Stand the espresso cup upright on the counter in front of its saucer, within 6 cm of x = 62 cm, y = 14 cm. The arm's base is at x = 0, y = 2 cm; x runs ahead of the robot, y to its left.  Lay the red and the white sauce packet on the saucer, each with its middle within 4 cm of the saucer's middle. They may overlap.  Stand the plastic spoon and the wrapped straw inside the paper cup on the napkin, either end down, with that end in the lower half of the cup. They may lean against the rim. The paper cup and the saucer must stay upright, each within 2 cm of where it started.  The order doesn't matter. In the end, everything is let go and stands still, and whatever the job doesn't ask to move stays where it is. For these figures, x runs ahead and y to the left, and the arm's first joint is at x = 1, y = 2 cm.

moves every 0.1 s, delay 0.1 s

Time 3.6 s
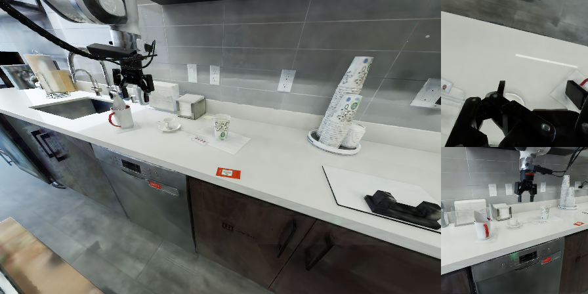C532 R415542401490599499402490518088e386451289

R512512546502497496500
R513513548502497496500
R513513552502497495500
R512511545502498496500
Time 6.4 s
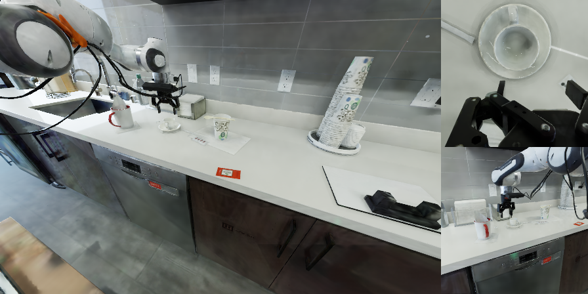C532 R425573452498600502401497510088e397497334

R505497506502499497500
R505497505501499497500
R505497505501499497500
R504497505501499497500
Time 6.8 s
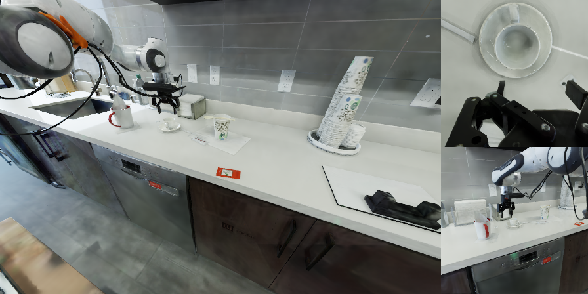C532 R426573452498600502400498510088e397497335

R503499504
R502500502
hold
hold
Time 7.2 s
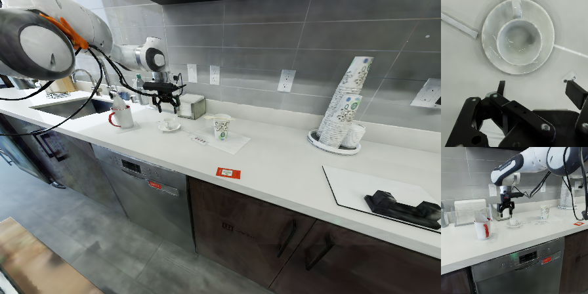C532 R426572453500600503400500509088e397498335

hold
hold
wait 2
R503501487499497501500
R507501474499494501500
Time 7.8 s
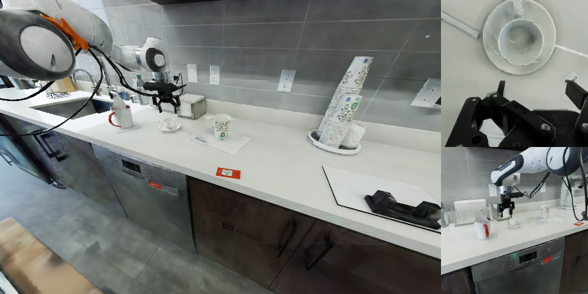C532 R427573453501600503400500509088e397498335

R509504464498492501500
R509504457497492501500
R506502455497493502500
R502502458497494502500
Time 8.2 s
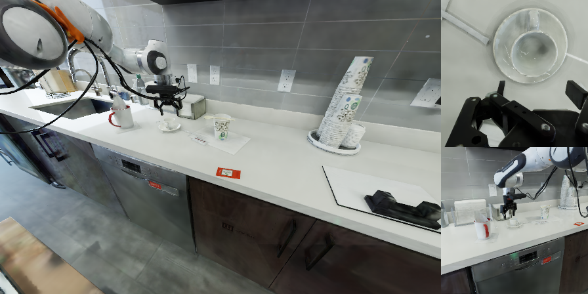C532 R431575448501600502400501502088e397493332

R499500464497495502500
R496503473498497502500
R495505480
R495507485
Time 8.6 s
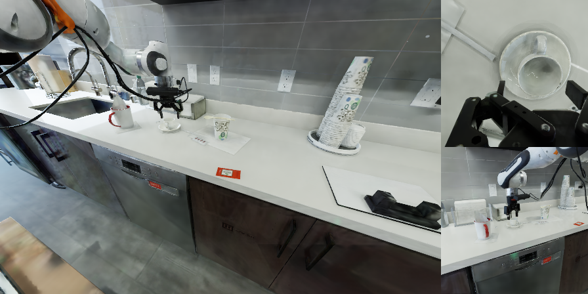C532 R432577442501600500400501498088e398486329

R495508488
R496507489
R496507490
R496505491
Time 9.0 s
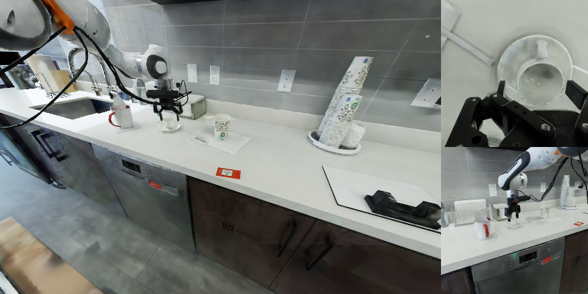C532 R432580441501600499400500498088e398486329

R497503491
R497501492
R497499492
R497499492
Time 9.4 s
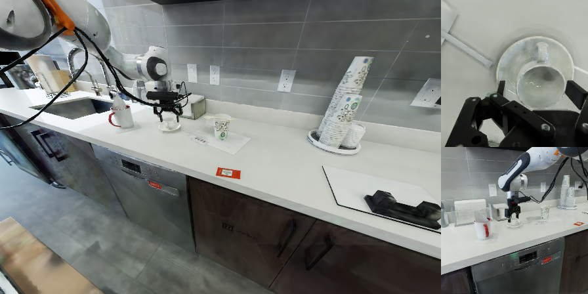C532 R431581440500600499400500498088e398486328

R497499492
R497498492
R497497494
R497497496
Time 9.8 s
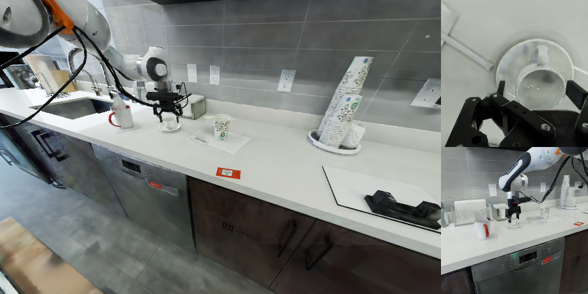C532 R431581439500600499400500497088e398485328

R498498498
hold
hold
R501502501
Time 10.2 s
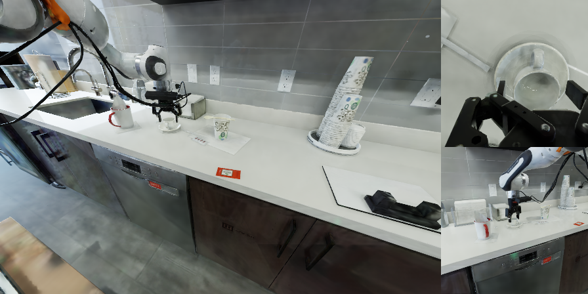C532 R430580438499600499400499497088e398483327

R501501501
R501501502
R501501502
R501501502
R501501502
R501501502
R501501502
R501501502500500500460
R501501502500500500460
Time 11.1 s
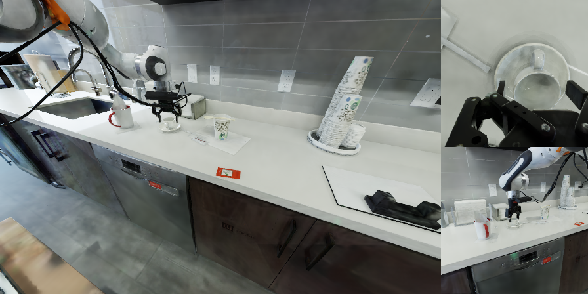C532 R431580438499600499400499497087e398483327

R500501502500500500460
R500501502500500500460
R500501502500500500460
R500501502500500500460
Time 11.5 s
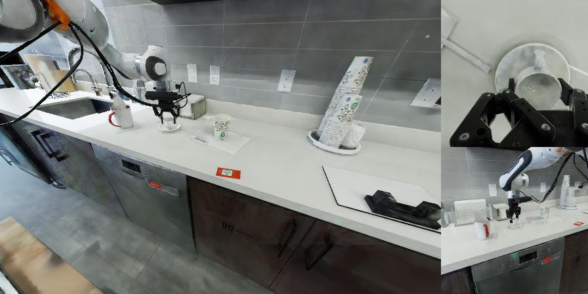C532 R431580438499600499400499497064e398483327

R500501502500500500460
R500501501500500500460
hold
hold
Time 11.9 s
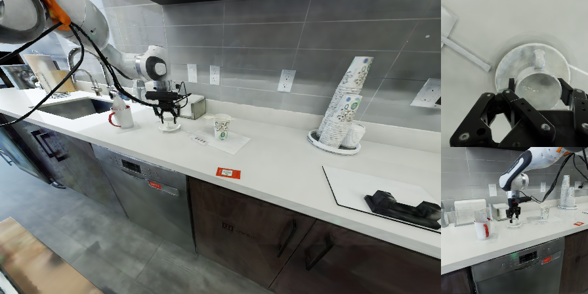C532 R431580438499600500400499497064e398483327

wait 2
R499489499
R499478499
R489473488
R480471475
R476473468
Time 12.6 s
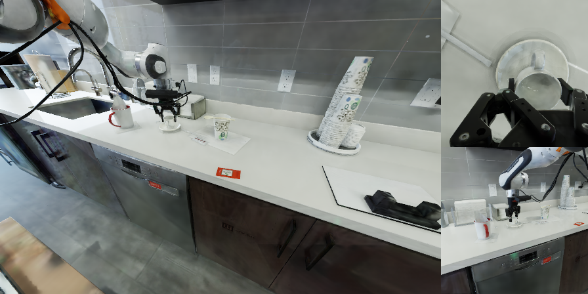C532 R430578440499600501400500497064e398482326

R470479458
R466484452
R466489451
R465492448
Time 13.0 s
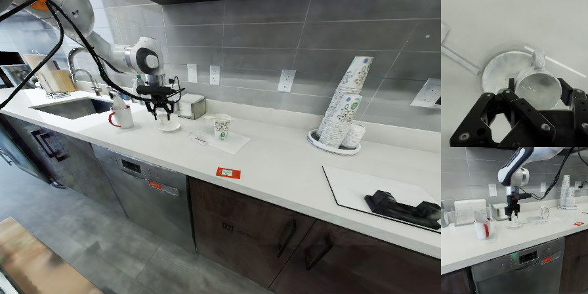C532 R423574433498600500400498495064e395475321

R466492446
R468492447
R473498452
R479503459
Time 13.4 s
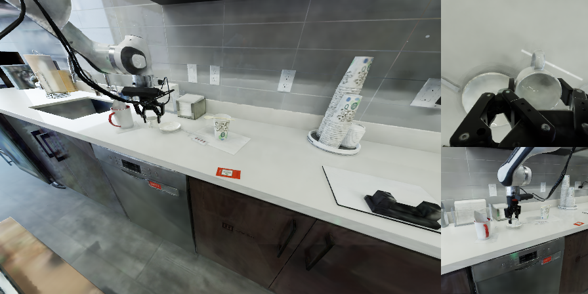C532 R413574423498600499400498495064e391467314

R484506466501502498490
R488507471501502498490
R492502478501503499490
R495501482501503499490
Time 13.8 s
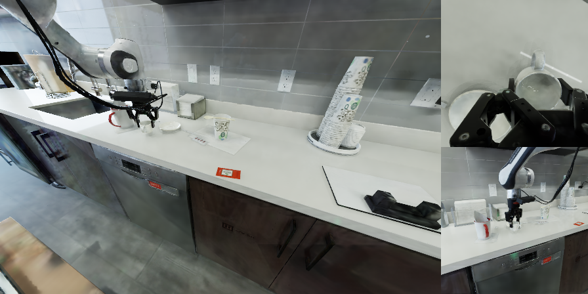C532 R409578417499600499400498495064e389463310

R497500486501503499490
R498500488501502499490
R498501489
R498502490
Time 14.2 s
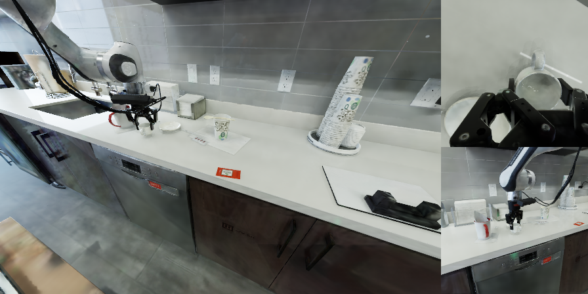C532 R408580415499600499400498495064e389462310

R498504491
R499502491
R499501492
R499499493
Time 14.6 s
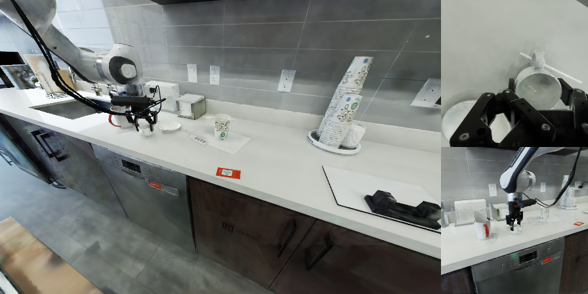C532 R408582414499600499400498495064e389462310

R499499492
R499499492
R499499492
R499499492
R499499492
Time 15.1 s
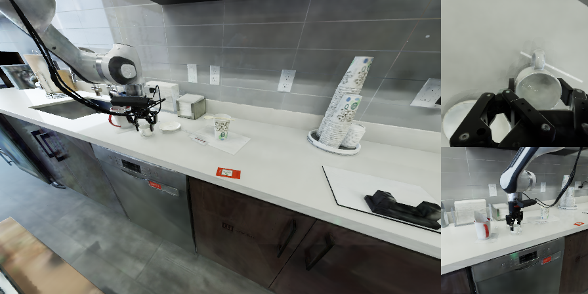C532 R408582414499600500400499496064e389462309

R499499493
R500499495
R501499498
hold
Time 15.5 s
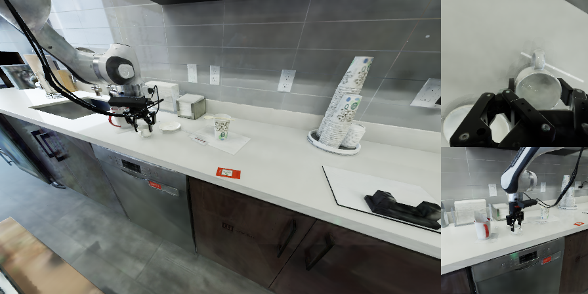C532 R407582412499600499400499497064e388461308

R502499501
R501499502
R501499502
R500499502
R500499502
R500499502
R500499502
R500499502
R500499502500500500524
R500499502500500500524
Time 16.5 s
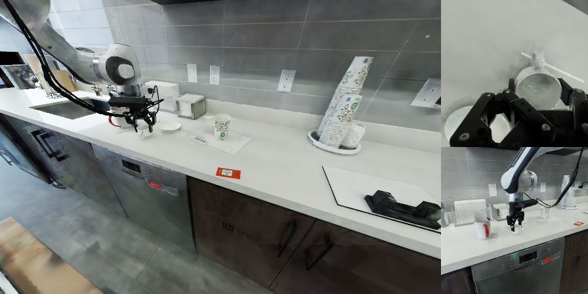C532 R407582412500600499400499497064e388461308

R500499502500500500524
R500499502500500500518
R500485501500500500508
R500471500
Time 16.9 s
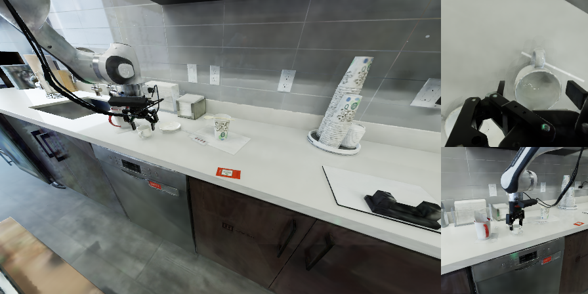C532 R407581413500600500400500497088e388461308

R515458497500495500474
R529450493500489499475
R541459491500485499477
R547471489500483499487
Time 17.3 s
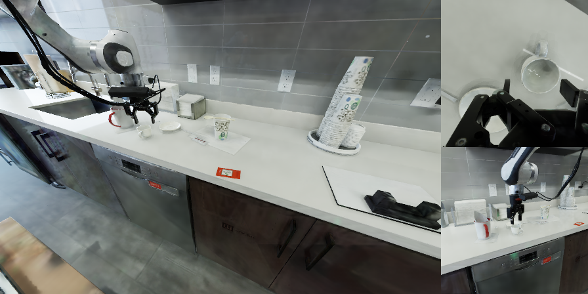C532 R412570414501600503400501491070e388459304

R548482489499482499500
R533492491498486500500
R532493493498485500500
R533492494499484499500
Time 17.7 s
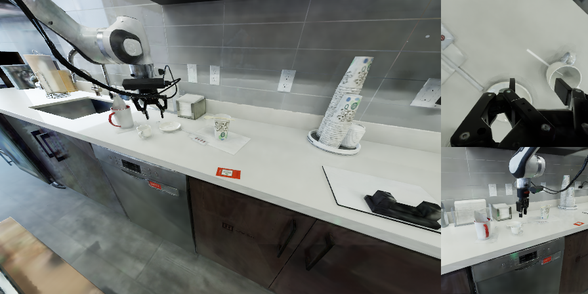C532 R426563412503600504403504477062e391457301

R540490494499482499500
R532492494499486500500
R534492494499486500500
R536492495499484500500
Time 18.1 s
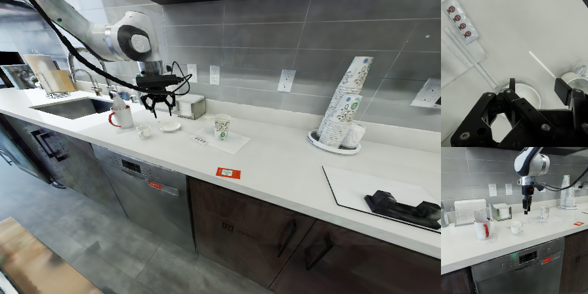C532 R436560411505600506407507463062e393457300

R541491495499482500500
R531495496499487501500
R533496498499486501500
R534497499499484501500
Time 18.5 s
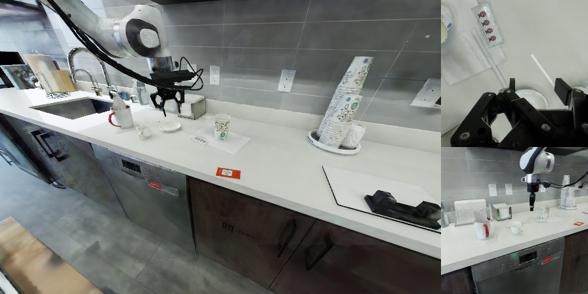C532 R448556409507599508414510450062e395457299

R540496499500482501500
R545496499500482501500
R547495499500481502500
R546496500501481502500
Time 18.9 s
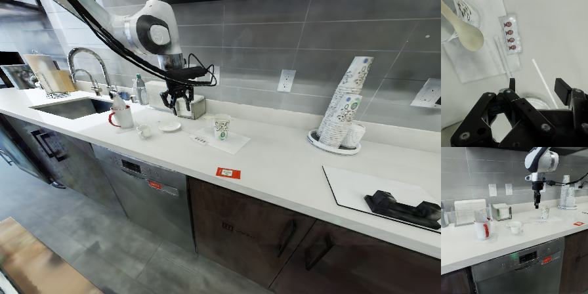C532 R460554408509599509424512437062e399458300

R545496502501481502500
R544497502501481502500
R543497503501480503500
R544498503502480503500
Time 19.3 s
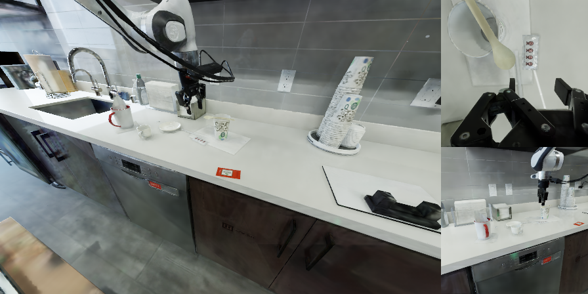C532 R475551406509599511437515424062e404461301

R545498503502480503500
R545499504502480503500
R544499505502480503500
R544499506503480503500
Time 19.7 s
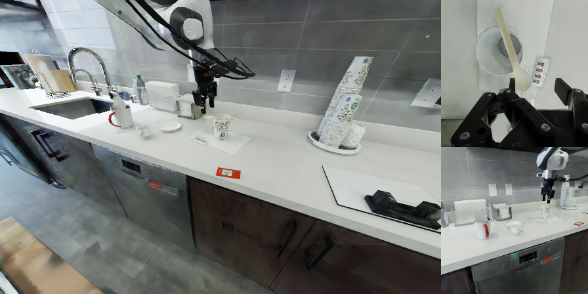C532 R490549405509599514453516413062e410465303

R544500506503480503500
R544501506503481503500
R541502506503482504500
R535503507503484504500
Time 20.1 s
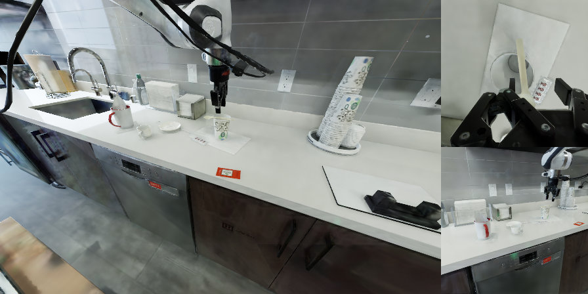C532 R504547403509598515470517406062e417471304

R530503508503486504500
R521503509504489504500
R514508509504492505500
R508512507503494505500
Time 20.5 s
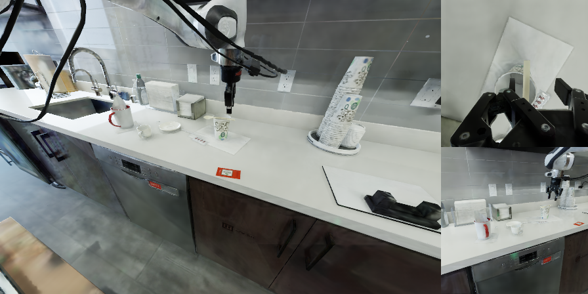C532 R513547403508598517481518403062e423477307

R505514506503495505500
R503514505503495505500
R503513504503496505500
R503512503503496505500
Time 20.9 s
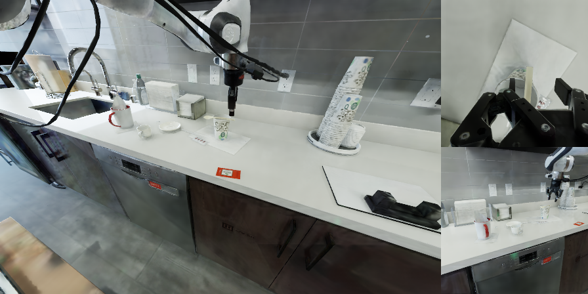C532 R515550404507598517485518403062e425481308

R503511503503496504500
R502510504504497504500
R501507504504498504500
R501505505504498504500
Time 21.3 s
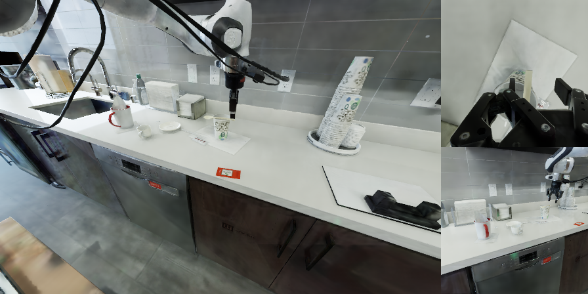C532 R516552404506598516486517402062e426482308

R501504505504498504500
R501504505504498504500
R500504505504498504500
R501504503503499504500
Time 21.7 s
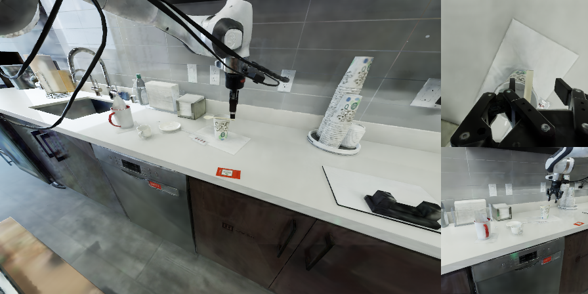C532 R516552404505598518487518403062e427482308

R501503502502499503500
hold
R498500501
R497499500
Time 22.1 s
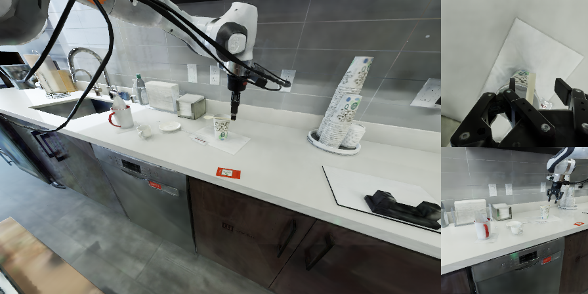C532 R517554405503598521487521403062e428484308

R497498499
R498499498
R499500498
hold
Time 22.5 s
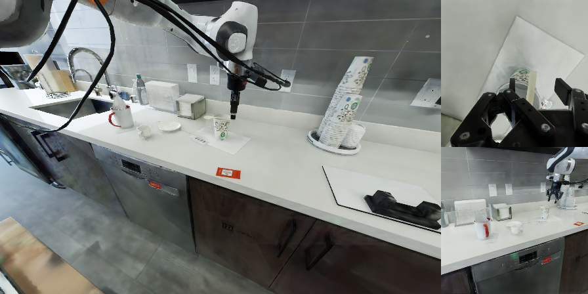C532 R516553405502598520487520403062e429484308

hold
R502505502499502499468
R504509504499503499468
R505512506500503499471
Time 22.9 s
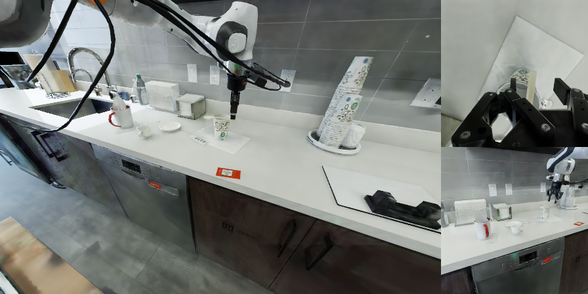C532 R516554405502598520487520403054e429485308

R505513506500503499481
R505512506500503499491
R505511506500503498500
R505510506500503498500
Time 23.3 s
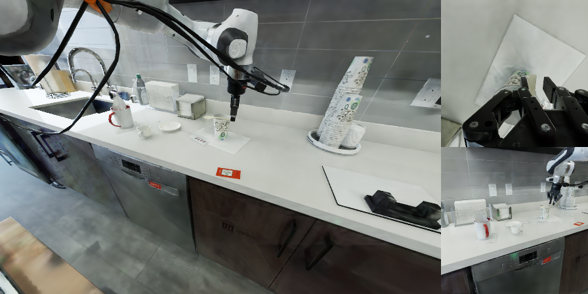C532 R516557405500598519487519403030e429486309

R505510506501503498500
R505508506501503497500
R506505506501503497500
R505503506501503497500
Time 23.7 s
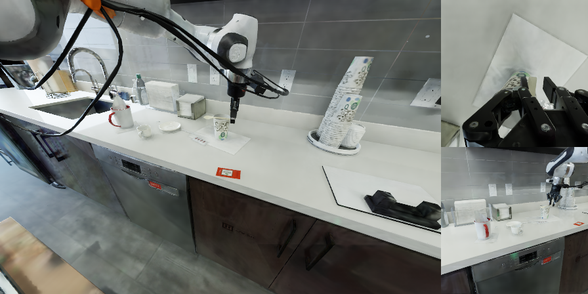C532 R516560405500598519486519403030e430487309

R505502506501503497500
R505501506501503497500
R505501506501503497500
R504502504501502497500
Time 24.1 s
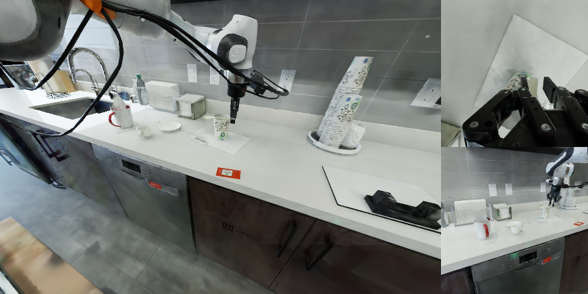C532 R516560406501598520486520403030e430488309

R504502501
R502502499
R501501497
R500501497
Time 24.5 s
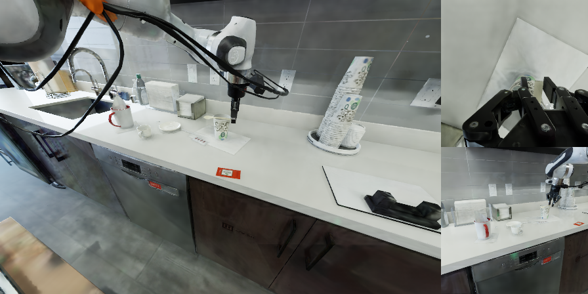C532 R518560407503598521485521403030e430488310

R499500498
R499499498
R499499498
R499498498
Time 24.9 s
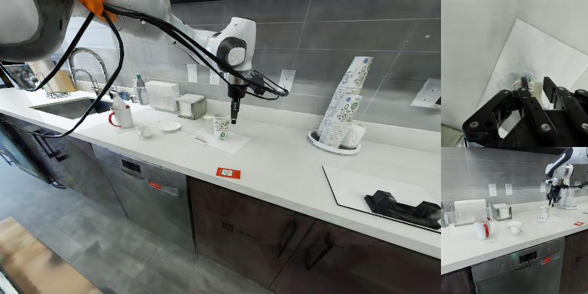C532 R518561407503598521484521403030e430488310

R499498498
R499498498
R499498498
R499499499
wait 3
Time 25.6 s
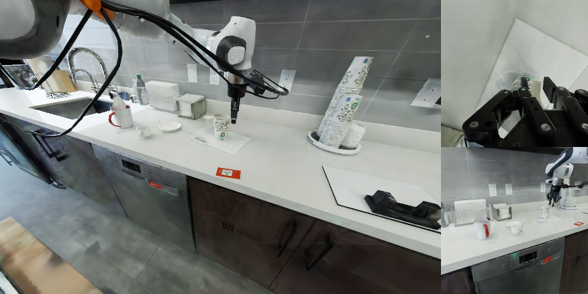C532 R518560406503598520485520403030e429487309

hold
hold
R500500500500500500470
R500500500500500500470
R500500500500500500473
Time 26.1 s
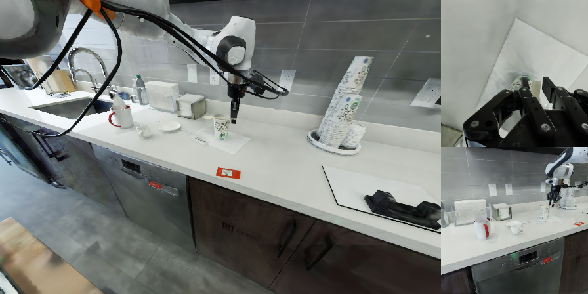C532 R518560406503598520485520403022e429487309

R500500500500500500483
R500500500500500500489
R500500500500500500489
R500500500500500500489
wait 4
R500488500499500498490
R499476500498500495490
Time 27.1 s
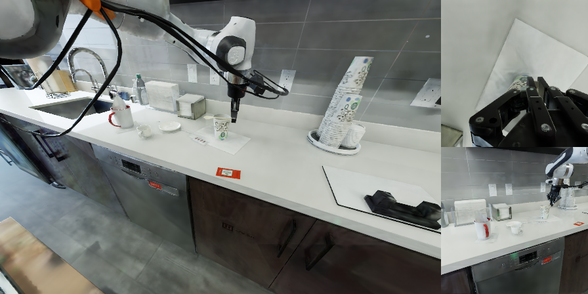C532 R518560406504598520485520403011e429487309

R498461500497501488490
R496452499495502482490
R494450497494503478490
R491453495493503476490
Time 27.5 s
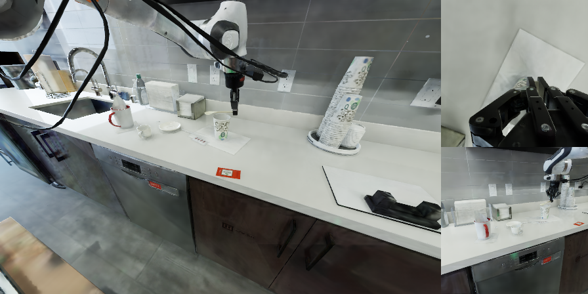C532 R519549408517597517487519403011e424482309

R493459493493503476490
R495465493493503476490
R499470493493503476490
R502473495493504476490
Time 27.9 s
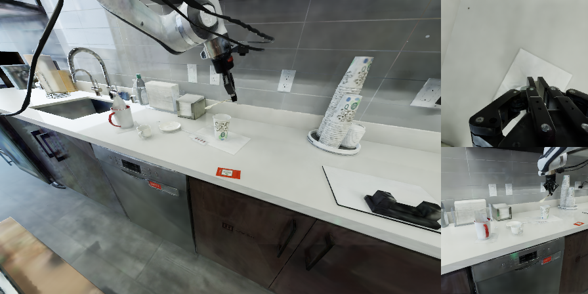C532 R517535408543590509490515402011e414472309

R504476498494504476490
R505476501494503476490
R505477503494503475490
R505477504494503475490
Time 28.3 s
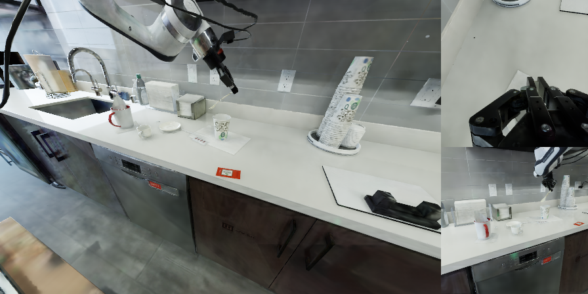C532 R517527408565576501490509401011e407469310

R503479505495503475490
R502480506495503475490
R499483507495503475490
R498485507495504475490
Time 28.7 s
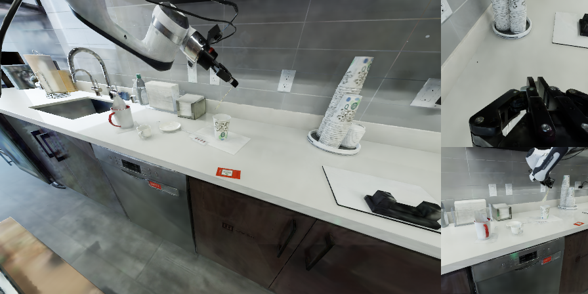C532 R517521410582557495491505401011e402469313

R495490507495504477490
R494492505495505479490
R494493504496505482490
R496493502497505485490
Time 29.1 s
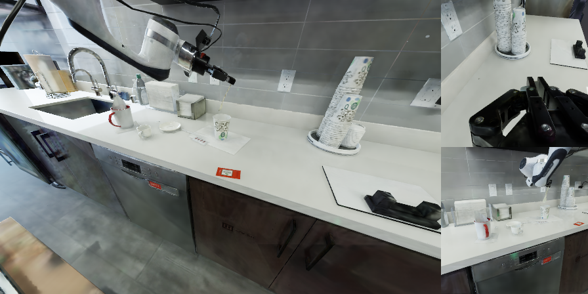C532 R515519413592537493491502400011e397470316

R497492502498505486490
R497491501498505487490
R496491502498504487490
R497492501498504490490
